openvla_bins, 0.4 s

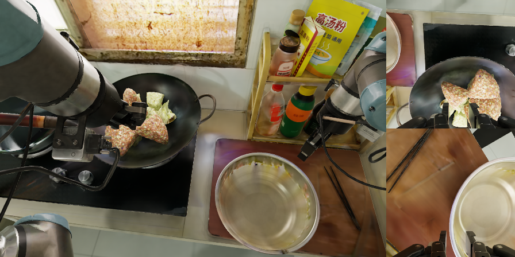R 304 66 633, -17 68 71, -73 40 -55, 29. L -135 -11 460, 8 23 97, -100 -3 9, 30. Camera 762, -6 -57 -82

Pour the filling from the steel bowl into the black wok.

done
